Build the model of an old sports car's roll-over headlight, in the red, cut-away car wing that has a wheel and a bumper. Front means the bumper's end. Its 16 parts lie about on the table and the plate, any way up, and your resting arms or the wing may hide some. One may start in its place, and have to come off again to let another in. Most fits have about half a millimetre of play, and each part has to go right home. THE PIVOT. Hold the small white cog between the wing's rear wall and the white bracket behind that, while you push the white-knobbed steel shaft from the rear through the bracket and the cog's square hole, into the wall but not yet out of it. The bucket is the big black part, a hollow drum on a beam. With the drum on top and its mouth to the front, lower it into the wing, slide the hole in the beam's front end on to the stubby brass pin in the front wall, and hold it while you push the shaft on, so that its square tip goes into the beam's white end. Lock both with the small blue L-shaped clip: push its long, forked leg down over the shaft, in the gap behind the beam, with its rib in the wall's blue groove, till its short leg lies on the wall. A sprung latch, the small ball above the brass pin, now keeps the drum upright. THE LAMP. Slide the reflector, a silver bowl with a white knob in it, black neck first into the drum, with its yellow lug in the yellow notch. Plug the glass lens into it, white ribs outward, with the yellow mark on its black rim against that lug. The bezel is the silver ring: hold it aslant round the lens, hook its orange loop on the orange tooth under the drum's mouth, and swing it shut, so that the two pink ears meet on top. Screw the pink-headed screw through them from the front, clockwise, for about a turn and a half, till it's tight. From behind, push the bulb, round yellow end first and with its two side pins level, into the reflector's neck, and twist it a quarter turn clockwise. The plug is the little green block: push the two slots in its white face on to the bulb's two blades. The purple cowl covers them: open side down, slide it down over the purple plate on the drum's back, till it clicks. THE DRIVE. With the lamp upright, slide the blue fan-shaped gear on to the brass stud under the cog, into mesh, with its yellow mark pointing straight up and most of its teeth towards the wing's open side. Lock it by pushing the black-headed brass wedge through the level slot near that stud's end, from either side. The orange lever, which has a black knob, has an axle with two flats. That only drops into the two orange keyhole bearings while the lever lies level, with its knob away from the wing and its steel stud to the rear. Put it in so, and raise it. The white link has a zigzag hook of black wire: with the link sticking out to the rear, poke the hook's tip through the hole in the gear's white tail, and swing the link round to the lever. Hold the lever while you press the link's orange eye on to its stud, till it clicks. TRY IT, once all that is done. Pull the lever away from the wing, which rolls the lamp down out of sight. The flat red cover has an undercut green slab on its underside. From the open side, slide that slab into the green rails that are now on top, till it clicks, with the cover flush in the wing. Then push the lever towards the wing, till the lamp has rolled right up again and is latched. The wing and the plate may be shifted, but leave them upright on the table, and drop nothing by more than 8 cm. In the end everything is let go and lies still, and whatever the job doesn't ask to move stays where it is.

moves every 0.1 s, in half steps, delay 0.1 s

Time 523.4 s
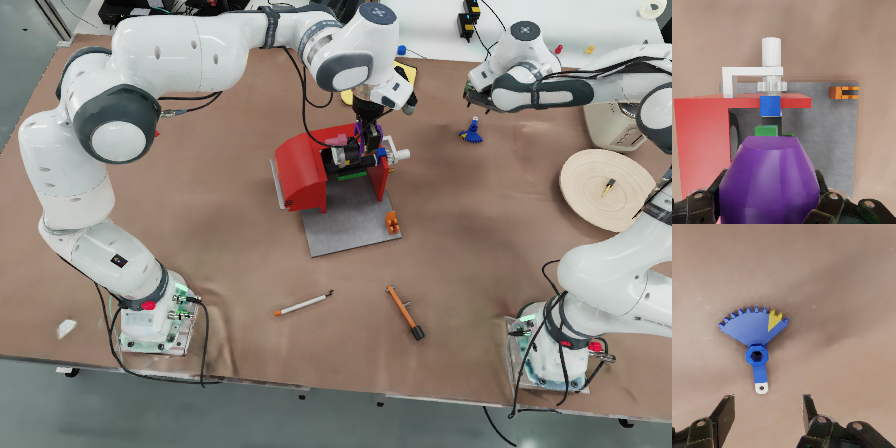C564 R628754484503598521407495536056e669638371 L528708413499600499523499403065e421619364

R545482510507496485500 L503522516
R541480506505496487500 L503518514
R536478503503498490500 L503516512
R536478501501500490500 L505512510
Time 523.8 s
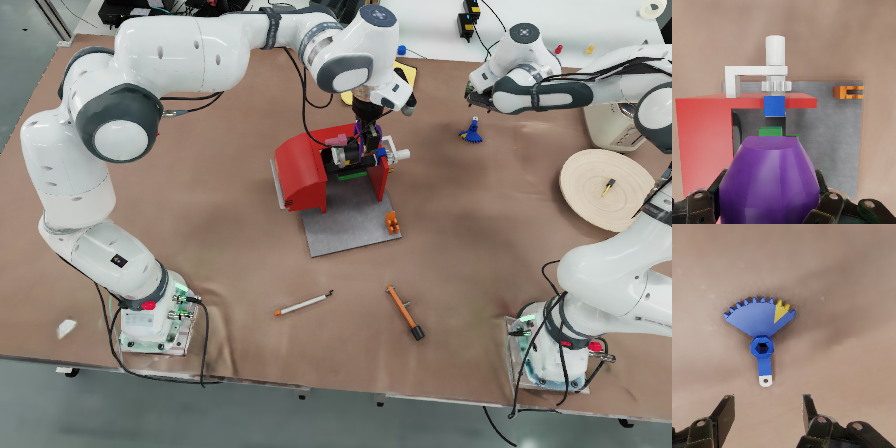C564 R629755485505597523406496534056e669639371 L528710414499600499523500403065e421620365

R536478501501500490500 L505508508
R536478501501500490500 L505502506
R536478501501500490500 L505500506
R536478501501500490500 L505500506
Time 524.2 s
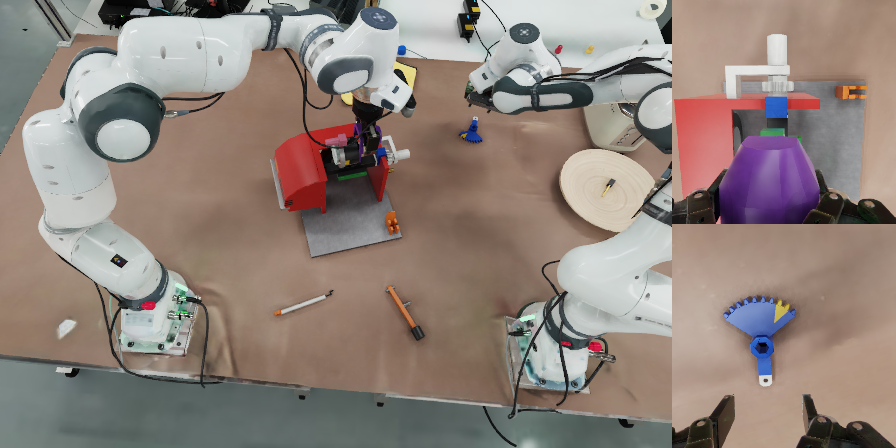C564 R630754485505597524406497534056e668638371 L528711415498600499523500403065e422620365

R532480499501500490500 L505500506
R524484496499498492500 L505500506
R511490493499498494500 L504500504
R505496491 L504500504
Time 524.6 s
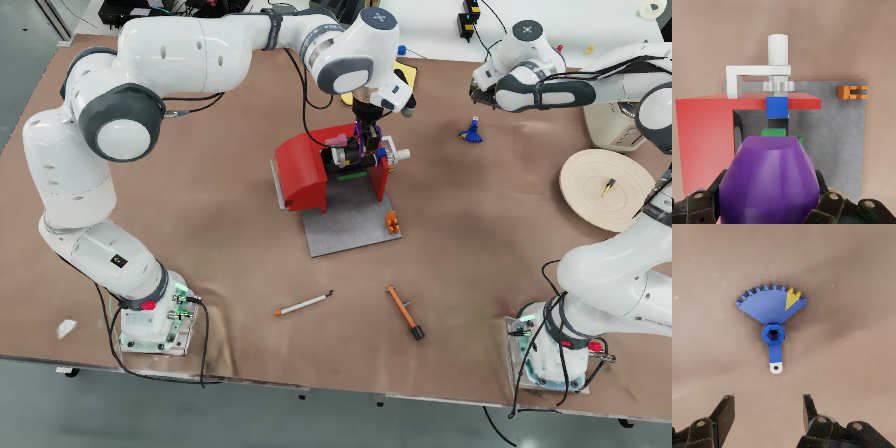C564 R633752486508596525406499534056e668637370 L528711415498600500523500403065e422621365

R505500489 L504500502
R505502489
R505502489
R505502489
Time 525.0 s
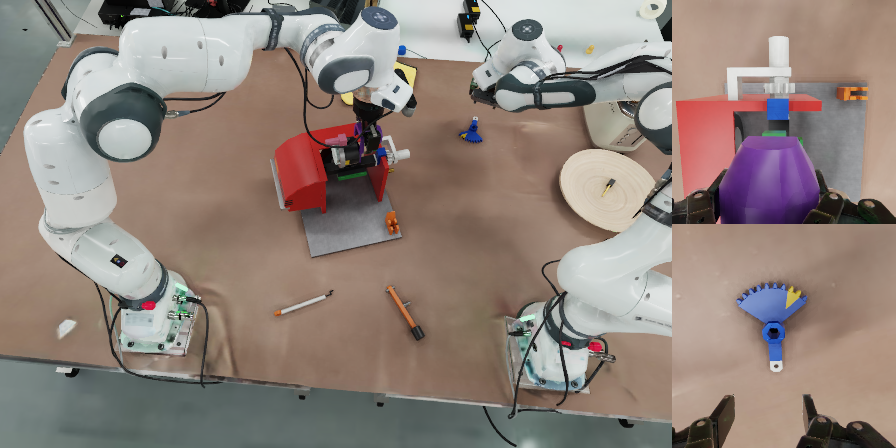C564 R633752487508596525406499534056e668637370 L528711415499600500523500403065e422621366

R505502489
R505502489
R505502489
R503500490
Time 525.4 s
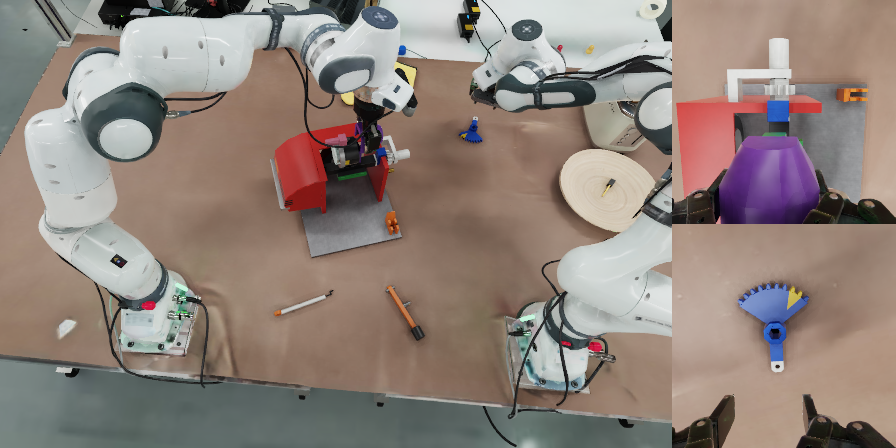C564 R633752486509596525406500534056e668637370 L529711416499600500523500403065e422621366

R503500492
R501498494
hold
hold
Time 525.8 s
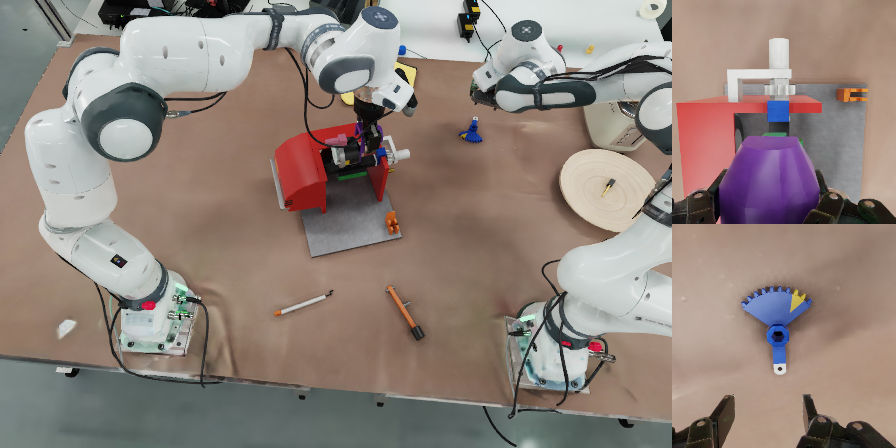C564 R634752485509597524406500534056e668636370 L529711416499600500523500403065e422621366

hold
hold
hold
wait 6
R495516492500500500488 L498502500500500498490
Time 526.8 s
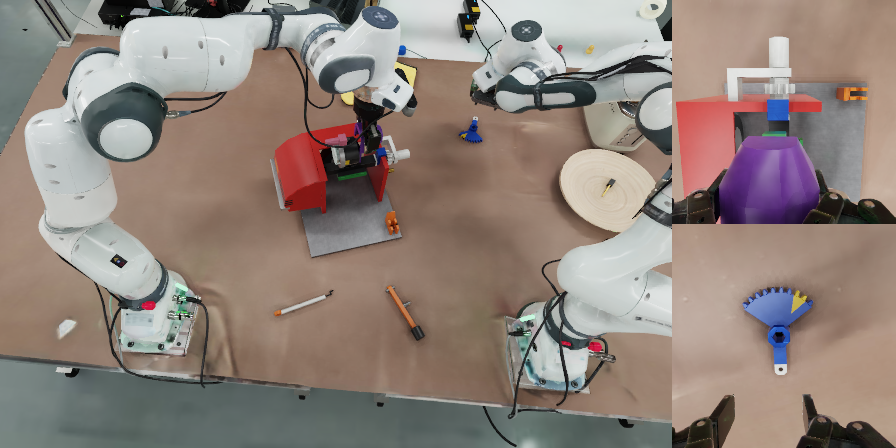C564 R634752485509597524406501533056e668636370 L529711415498600499523500403065e422621366

R490530483500500500487 L498506500
R481554470500502500488 L496506498
R475566466 L494506499
R474558474504504502500 L494506499
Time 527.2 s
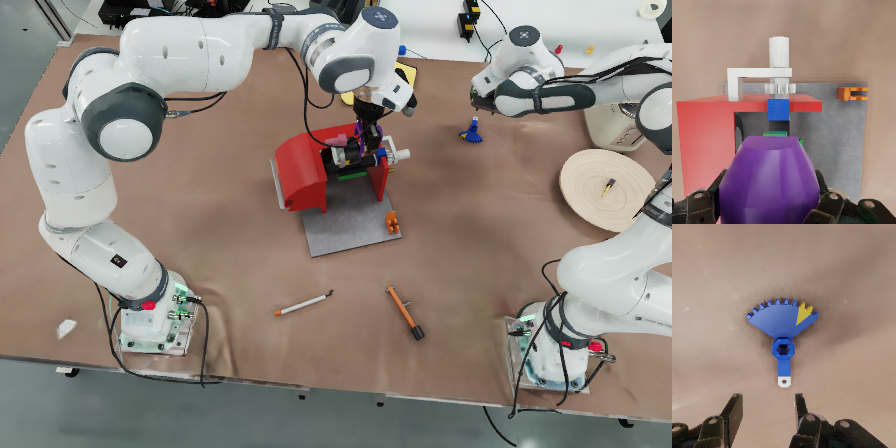C564 R634756482510597523405502532043e667636370 L529711416498600499524500403065e422621366

R470554479506504501500 L492506497
R471548487506504503500 L492508497
R471544491506504503500 L490508497498500498490
R476536496506504503500 L490508497
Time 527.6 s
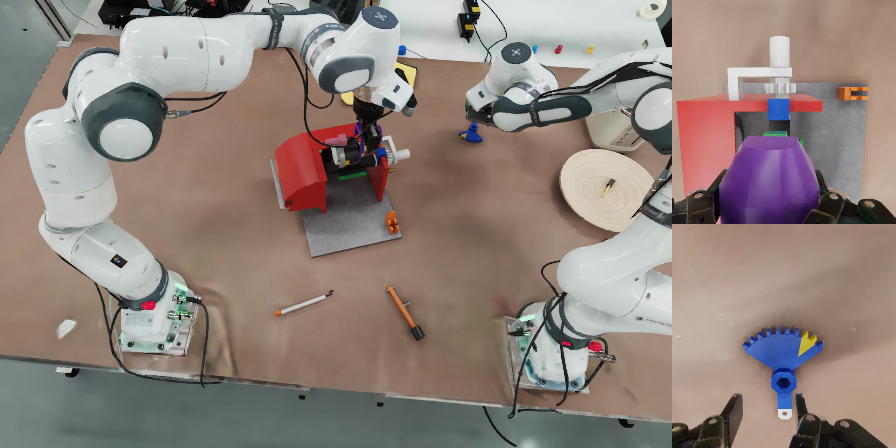C564 R631763476511597523405503532043e666637370 L528711416498600499524500403065e422621366

R478526502504504504500 L490506497
R481518508504504504500 L491506495
R483512512504504504500 L493508495
R483512514504506504500 L493512495
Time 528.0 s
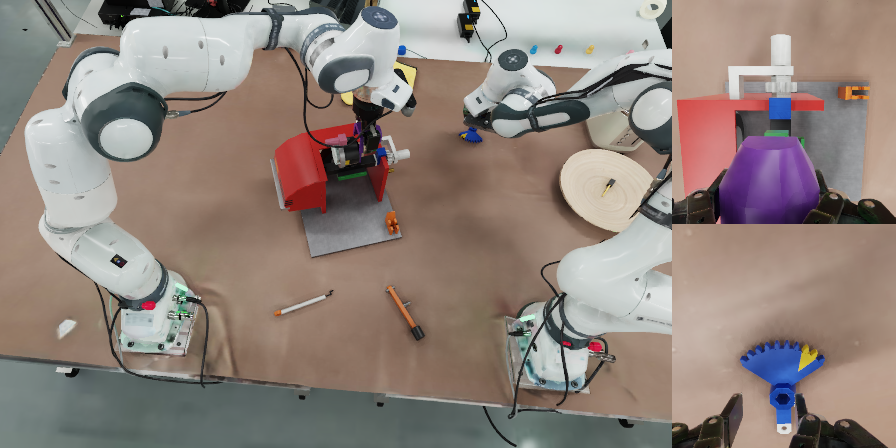C564 R631765475511597523405503532043e666637371 L528712416498600499524500403065e422621366

R483512514504506504500 L493514495
R483512514504504504500 L493516495
R483512514504504504500 L496516496
R483512514504504504500 L496518496
R483512514504504504500 L496518496
R483512514504504504500 L495518494498504498490
R483512514504504504500 L494518497
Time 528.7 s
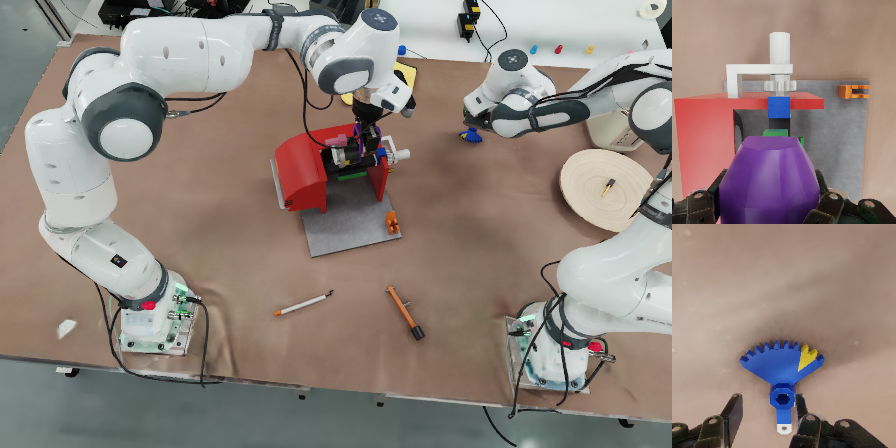C564 R631765475511597524406503533043e666637371 L528712416498600499524500403065e422621366

R485512511504504504500 L494516499
R487510511 L494514499500500498490
R493510509 L496514496500496498490
R497506508 L495514494
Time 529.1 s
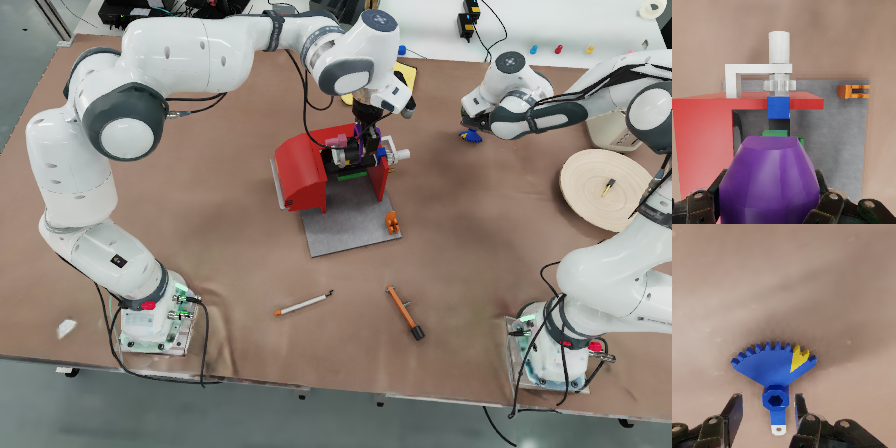C564 R629766475511596525406502534043e665637371 L528713416497600499524499403065e423621366

R499504510 L495514492
R497504510 L497520494498500498490
R497504508 L498524496500502496490
R497504508 L498524496
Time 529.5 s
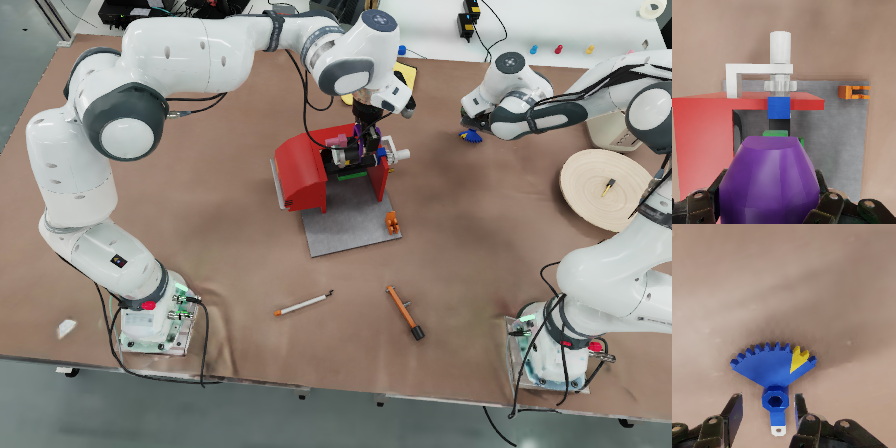C564 R629766475511596525406502535043e665637371 L528713415497600499525499403065e423621366

R497504508 L498522496
R497504508 L498516498
R497504508 L498512498
R497504508 L498508498
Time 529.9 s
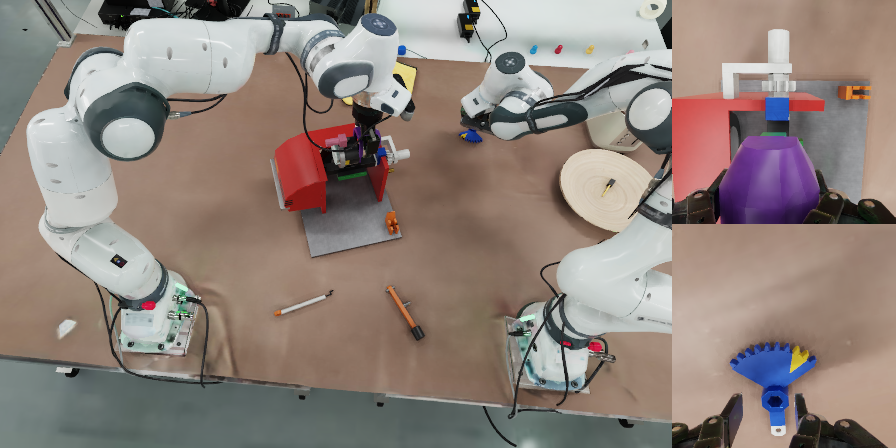C564 R629766475511596525406501535043e665637371 L528715415498600499525499403065e423621367

R499504508 L498504498
R499502508 L498504498
R499502506
hold
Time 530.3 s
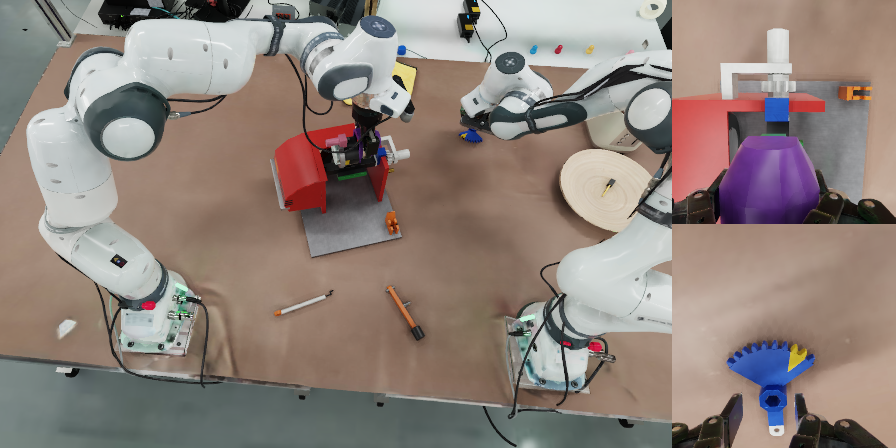C564 R629767476510596525406501535043e665638372 L528716415498600499525499403065e423621367

L496496498
L496494500
L496494498
L498494498
L498494498
L498494498
L498494498
L498494498
L498494498
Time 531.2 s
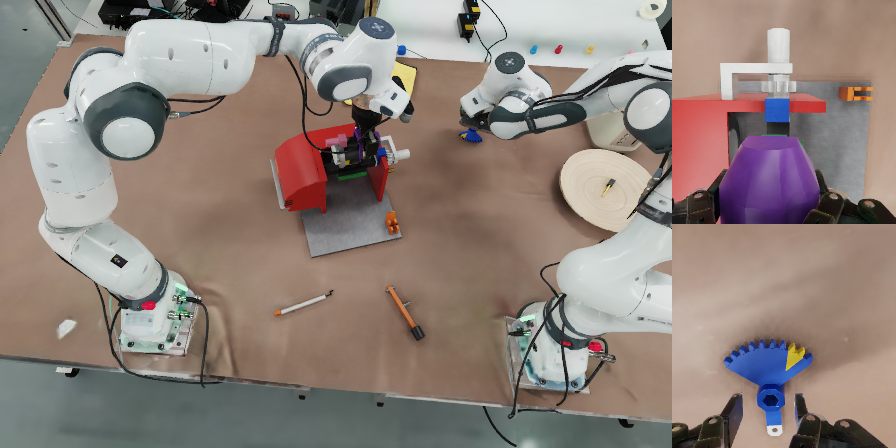C564 R629767477510596525406501535043e665639372 L528717415499600499524499403065e423621367

L498498498
L496502498
L496510496
L496516496
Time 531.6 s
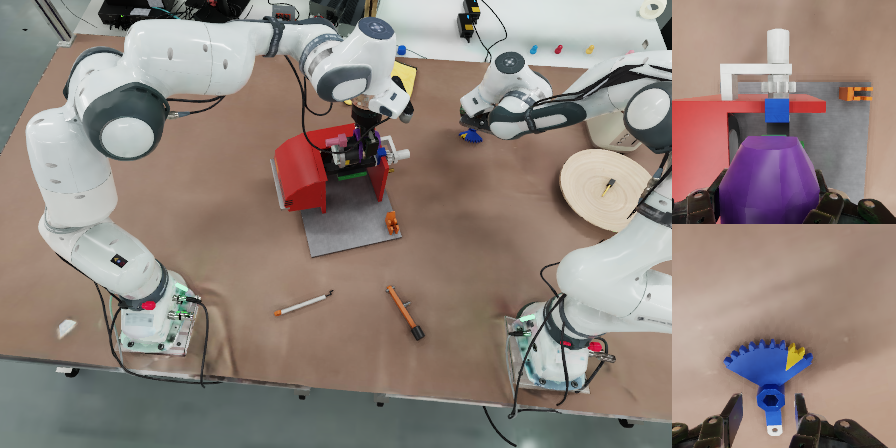C564 R629767477510596525406501535043e665639372 L528717415499600499524499403065e422621367

L496524496
L496528496
L498532496
L498534498
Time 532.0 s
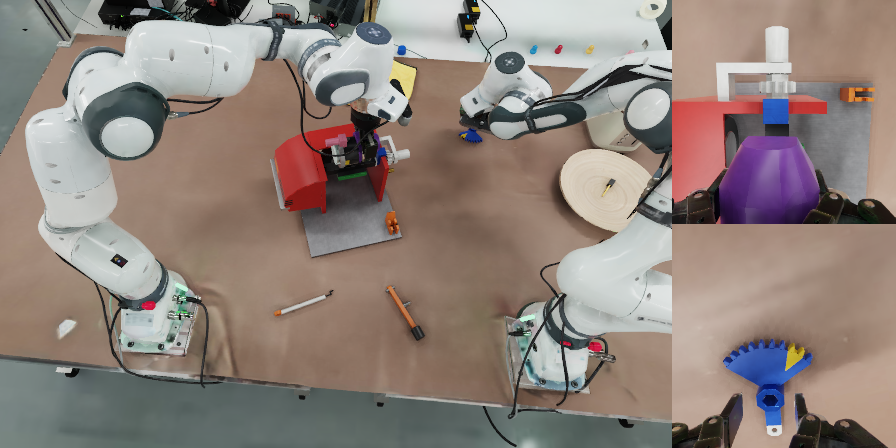C564 R628767477510596526406501535043e665639372 L528720415500600499524499403065e422621367

L496528498
L496530498
L496534498
L496530498
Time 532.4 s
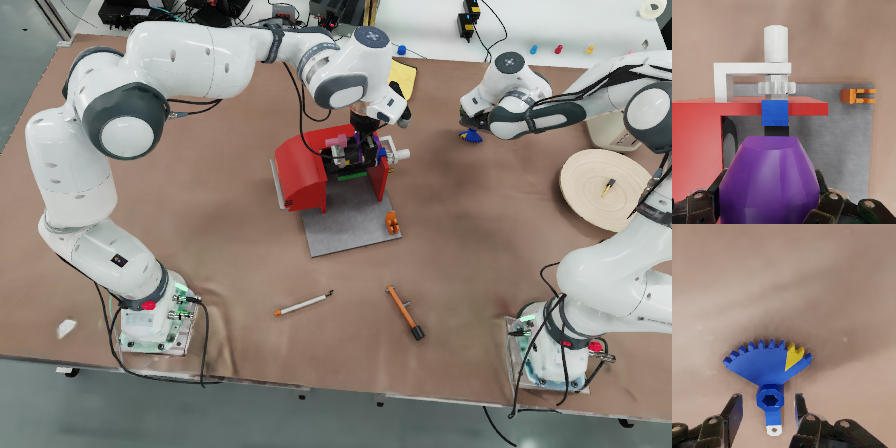C564 R628767477510596526406501535043e665639372 L528721415501600500524499403065e422621367

L496528496
L494532499497502506490
L494538499497502506490
L494538499497502506490
L494540497497500506490
L491540493495498507490
L491538495497498506490
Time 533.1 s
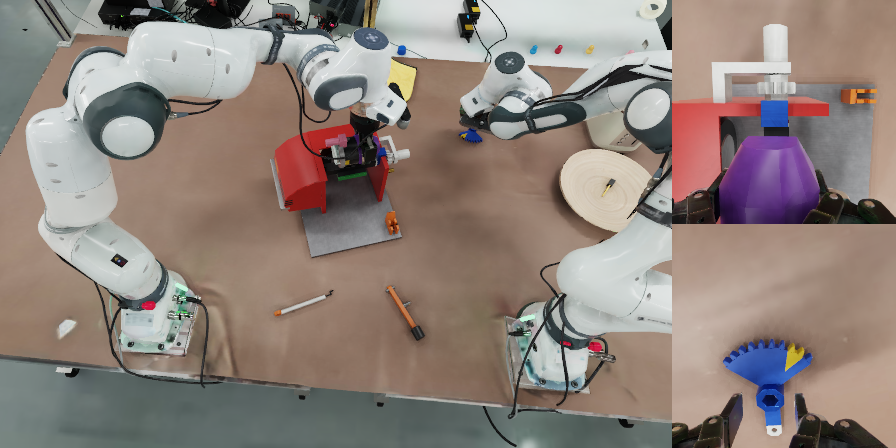C564 R628767477510596526406501535043e665638372 L528722415501600499524499403065e422621367

L491534495497500506490
L491530495497500506490
L491530495497500506490
L491530495497500506490
L491530495497500506490
L491530495497500506490
L491530495497500506490
L493530495497500506490
L493530495497500506490
L493530495497500506490
L493530495497500506490
L493530495497500506490
L493530495497500506490
L493530495497500506490
R500504498 L491536493495500507490
R500508500 L491542491491500507490
R502516502 L489544491495500509490
R502522504 L489546491497500510490
R503532508 L491544491497500506490
R503540510498498502500 L491544491496500502490
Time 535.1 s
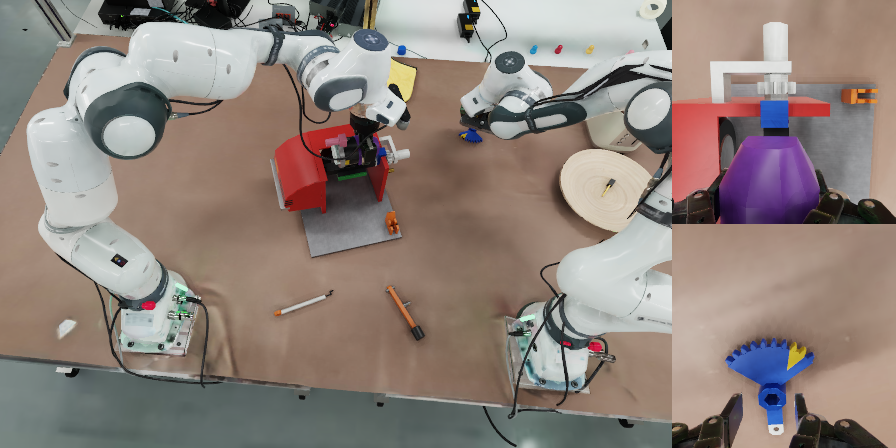C564 R629767477511596525406501535043e665639372 L528723415501600499524499403066e422622367

R499546512 L491544491494500505490
R497546514 L491542491494500505490
R494540517 L493536493496500504490
R492532519 L493530493
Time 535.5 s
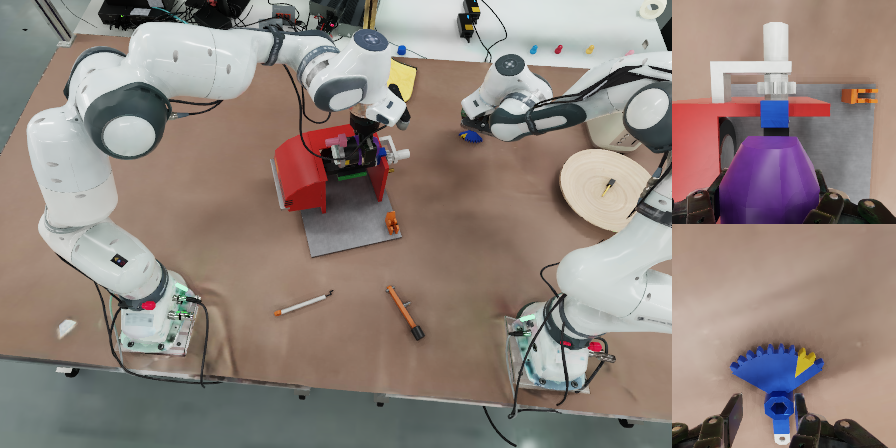C564 R630770476511596524406502535043e666640373 L528723415501600499524499403066e422622367

R490526519 L495526494496500502490
R490522519 L495520494
R490520519 L498514496498500500490
R492520519 L498510498
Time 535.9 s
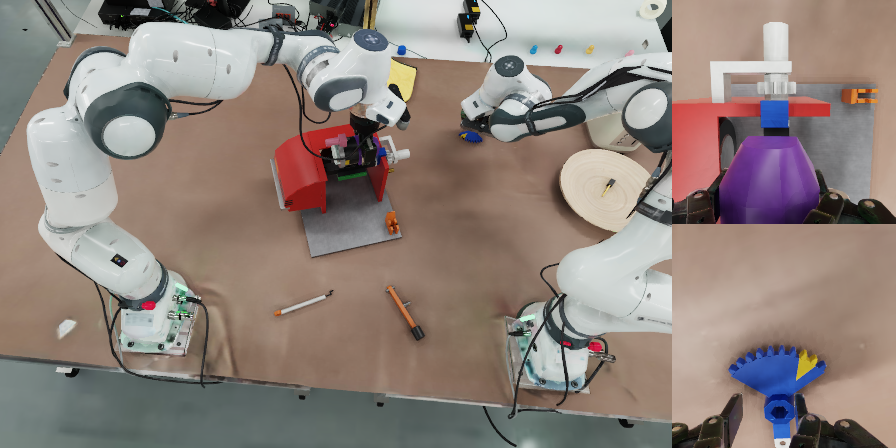C564 R630771476511597524406502535043e666641374 L528723415501600499524499403066e422622367

R491516515 L498510498
R495510509 L498510498
R496504504 L498510498
L498510496
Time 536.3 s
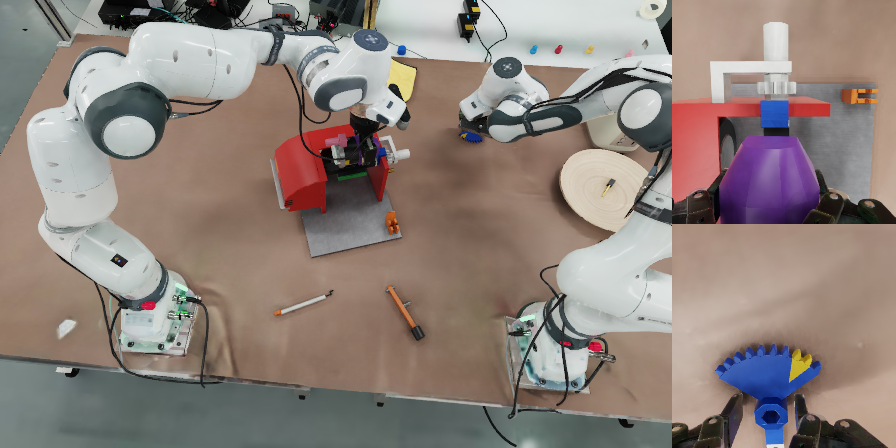C564 R630774478510597524406501534043e666643375 L528723415501600499524499403066e422622367

L498510498
L498510498
L498510498
L498510496
